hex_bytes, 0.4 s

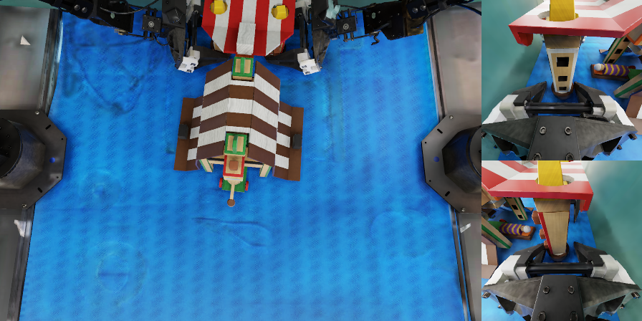R 74 660 396, -92 40 -1, -1 -1 100, 62. L -39 662 404, 91 41 1, 1 0 -100, 62. Camera 678, 0 98 20, 100 0 0

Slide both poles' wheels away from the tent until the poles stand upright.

7F58068048008008000007F87FD8008047FF7F8000
